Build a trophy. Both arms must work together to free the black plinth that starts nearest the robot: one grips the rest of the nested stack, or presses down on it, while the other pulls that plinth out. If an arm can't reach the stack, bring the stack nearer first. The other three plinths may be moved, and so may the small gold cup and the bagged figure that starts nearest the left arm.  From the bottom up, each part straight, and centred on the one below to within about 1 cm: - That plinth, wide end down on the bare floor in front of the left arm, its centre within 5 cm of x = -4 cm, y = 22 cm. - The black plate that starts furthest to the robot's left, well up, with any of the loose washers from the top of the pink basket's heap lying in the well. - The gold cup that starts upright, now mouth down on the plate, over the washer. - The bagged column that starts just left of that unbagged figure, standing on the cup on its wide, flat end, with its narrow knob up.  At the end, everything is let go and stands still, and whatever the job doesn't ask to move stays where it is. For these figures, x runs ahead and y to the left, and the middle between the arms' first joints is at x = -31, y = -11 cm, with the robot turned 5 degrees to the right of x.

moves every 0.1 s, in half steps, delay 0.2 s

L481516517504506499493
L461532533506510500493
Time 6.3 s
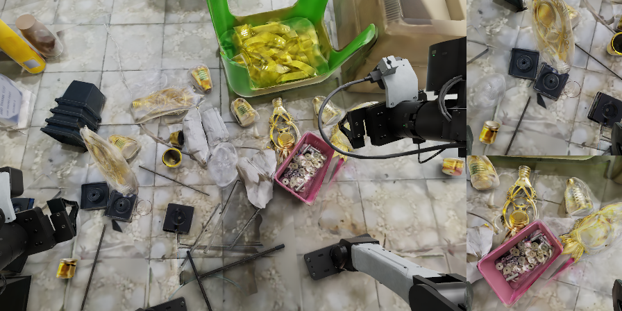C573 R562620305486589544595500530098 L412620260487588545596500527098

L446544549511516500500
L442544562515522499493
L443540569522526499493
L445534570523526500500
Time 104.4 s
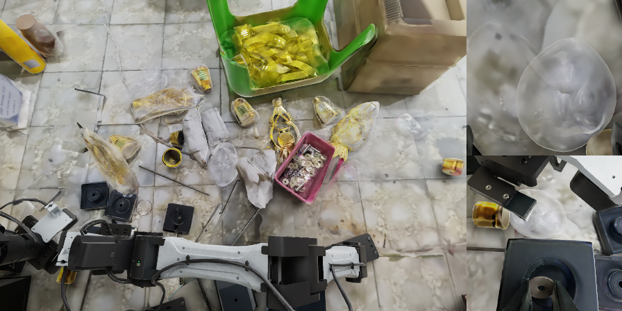C573 R414665244427568504506500600017 L380684246498600508581506442098

R502500501500500500514
R502500501502500501510
R502500501502500501508
R504502501
R504502501
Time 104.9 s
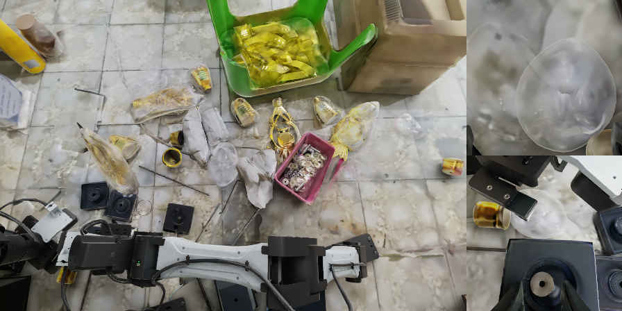C573 R414665244427568504506500600027 L380684246498600507581506442098

R504502501
R504494501501502503500
R501482503500502506500
R501456503500502513500
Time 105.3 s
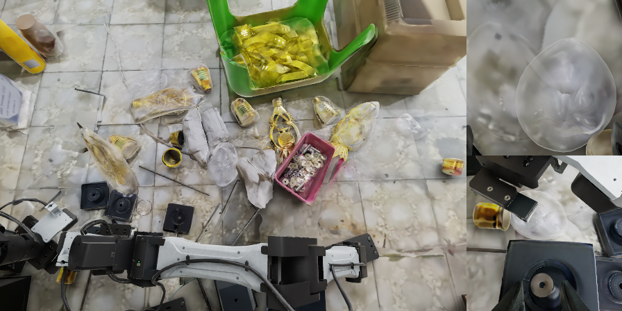C573 R414666244427568504505500600027 L380684246498600507581506442098

R499426502501502520500
R510400502501502520500
R519376500501502520500
R545382499502502513500
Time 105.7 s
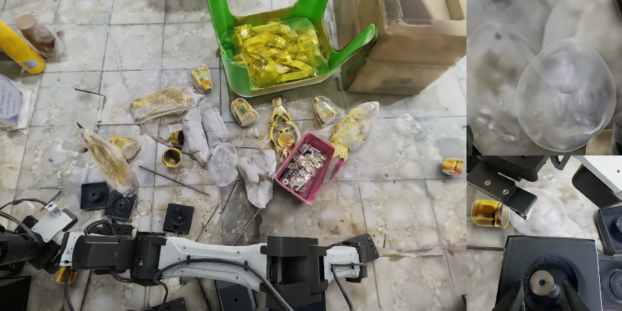C573 R414665244426567504505500600027 L380684246498600507581506442098

R573408499499502502500
R577444498500502494500
R572472524496516488500
R569490550493530485500
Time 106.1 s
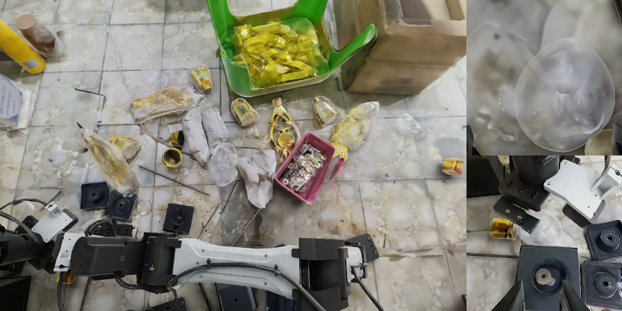C573 R421650243421561504505500600027 L380684246499600507581505442098

R558500551493530485500
R562496569492540487500
R567490575490548488500
R559486562491542490500
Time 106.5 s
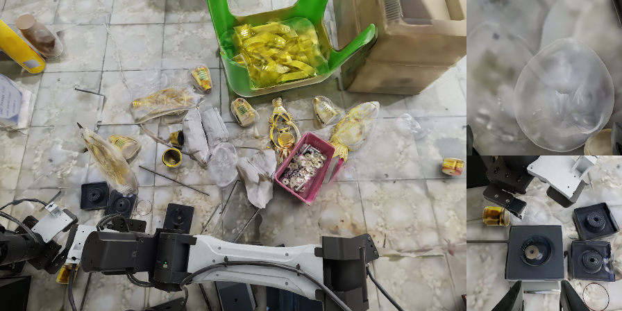C573 R427650249425566510514501599027 L380684246499600507581505442098

R560486569491546490500
R565492574491550488500
R569502585488558485500
R574506590488562485500
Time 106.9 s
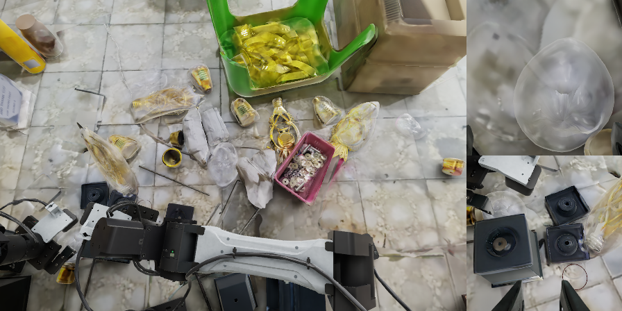C573 R433650257431569520532504595027 L380684246499600507581505442098

R570508589488562485511
R565506585490562486511
R557508582490564486515 L502504494499498497500
R551516582490564486509 L505510487499496497500
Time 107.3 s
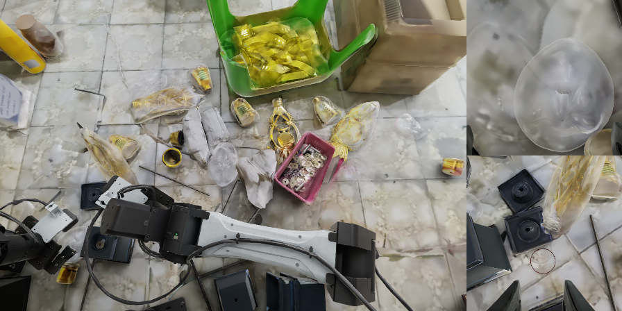C573 R441654270443575533555506583037 L380684246499600507581505442098

R551538582490564481512 L507518486496496494500
R556558580487564476508 L509524486495496492500
R559562579487564476511 L509530488495496492500
R560554577487564476508 L511530487493496491500
